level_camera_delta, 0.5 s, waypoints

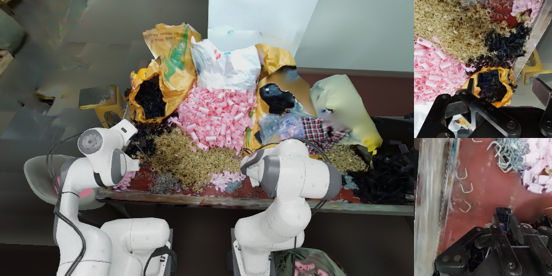R 309 1207 474, -9 100 -2, -18 0 98, 23. L -310 824 491, 0 86 50, -100 1 -2, 88. Camera 1241, 2 84 54, 100 -2 0

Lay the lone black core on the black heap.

R600406470501516501477
